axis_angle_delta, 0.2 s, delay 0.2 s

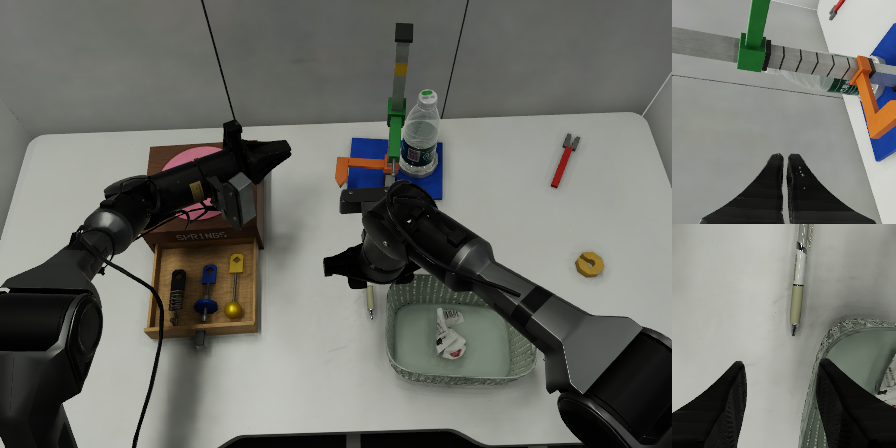R 329 -30 149, 14 10 -99, 11 -99 -9, 34. L 510 95 200, 49 -85 -18, -24 7 -97, 0. Camera 11 6 880, 48 2 -88, -2 -100 -3

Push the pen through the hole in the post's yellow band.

right position: 3.0 3.5 -4.3; rotation: 0.14 0.45 0.88 2.6; gripper: 3.3
left rotation: -0.20 0.98 -0.08 0.1
